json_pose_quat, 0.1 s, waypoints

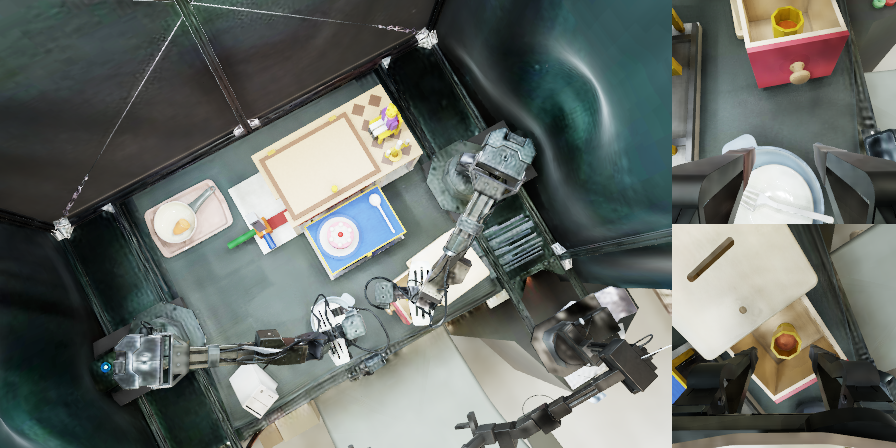R -206 -181 124, 0 -1 -100, -88 48 -1, 53. L -185 3 135, -5 -61 -79, -100 9 0, 41. Camera -109 9 1459, 12 -7 -99, -48 -88 0
{"right": {"position": [-0.206, -0.181, 0.124], "rotation": [0.001, 0.510, -0.860, 0.004], "gripper": 0.053}, "left": {"position": [-0.185, 0.003, 0.135], "rotation": [0.240, 0.639, -0.697, 0.220], "gripper": 0.041}}

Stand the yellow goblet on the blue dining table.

{"right": {"position": [-0.205, -0.174, 0.125], "rotation": [0.005, 0.499, -0.866, -0.004], "gripper": 0.052}, "left": {"position": [-0.185, 0.003, 0.134], "rotation": [0.237, 0.639, -0.697, 0.222], "gripper": 0.042}}
